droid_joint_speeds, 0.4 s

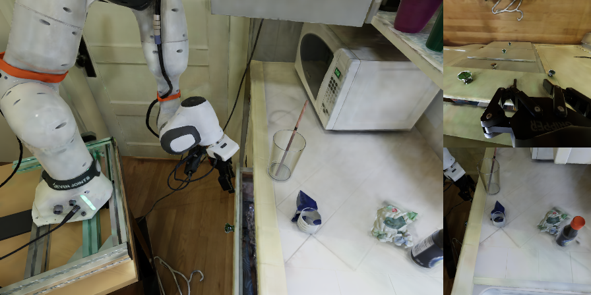R joints 22 34 -24 -152 7 200 20, 446 -94 -146, 27 -24 -93, 43 90 -11, 67. Camera 211 -565 555, 27 66 -70, 92 -38 0

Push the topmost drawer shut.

[-0.03, 0.14, -0.03, 0.17, -0.01, 0.09, 0.03, 0.20]
